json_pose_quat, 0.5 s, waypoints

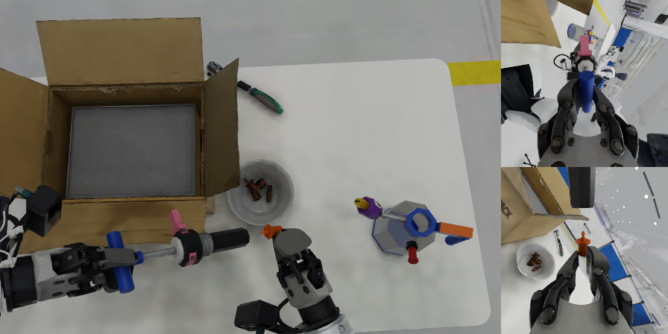R 372 -39 232, 92 37 10, 11 -52 85, 11. L 340 175 361, 16 -88 -45, 34 -38 86, 19. Camera 302 16 970, 24 -2 -97, -6 -100 0
{"right": {"position": [0.372, -0.039, 0.232], "rotation": [0.235, 0.511, 0.433, 0.704], "gripper": 0.011}, "left": {"position": [0.340, 0.175, 0.361], "rotation": [0.523, 0.830, 0.193, -0.023], "gripper": 0.019}}

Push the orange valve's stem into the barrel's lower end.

{"right": {"position": [0.371, -0.027, 0.243], "rotation": [0.235, 0.502, 0.437, 0.708], "gripper": 0.000}, "left": {"position": [0.341, 0.176, 0.360], "rotation": [0.523, 0.830, 0.193, -0.022], "gripper": 0.000}}
